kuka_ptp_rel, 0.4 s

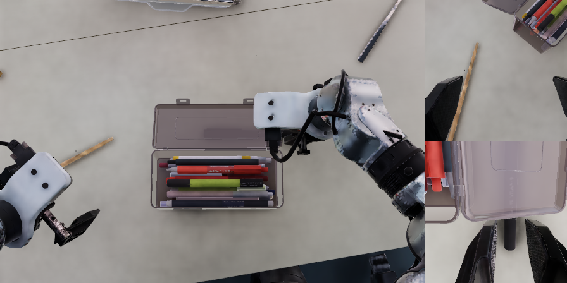R joints -58 -54 61 16 17 30 64, 312 -154 20, 4 34 -94, 99 -16 -1, 25. L joints -40 92 -33 -27 -71 46 -28, 258 146 123, 36 -53 -77, -83 -56 0, 82. Camera 142 -15 844, 20 -3 -98, -15 -99 0

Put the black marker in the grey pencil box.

R: PTP_REL {A1 0.39, A2 0.40, A3 0.27, A4 0.82, A5 -0.07, A6 -0.87, A7 -0.24}
R: GRIP(22.4)
L: GRIP(82.0)
